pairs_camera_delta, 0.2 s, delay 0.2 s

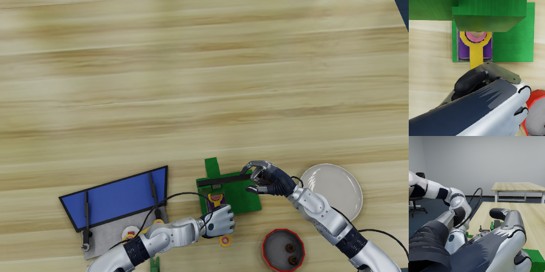R 94 101 755, -95 18 -25, -28 -85 44, 28, tips 12 74 136, 13 114 135, -1 78 86, -15 79 84, -29 84 78. L 45 233 908, 4 15 99, 98 -19 -1, 15, tips -4 85 130, -7 113 131, 4 82 83, 18 84 81, 32 88 73. Camera 1030, -2 -43 -90

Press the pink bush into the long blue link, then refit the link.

R: position x=+0 y=+14 z=+31 rotation rx=-3.2 ry=+1.9 rz=-0.6 grip=+2 thumb thumb_x=+0 thumb_y=+0 thumb_z=+0 index index_x=+0 index_y=-1 index_z=+0 | L: grip=-15 thumb thumb_x=+0 thumb_y=+0 thumb_z=+0 index index_x=+0 index_y=+0 index_z=+0
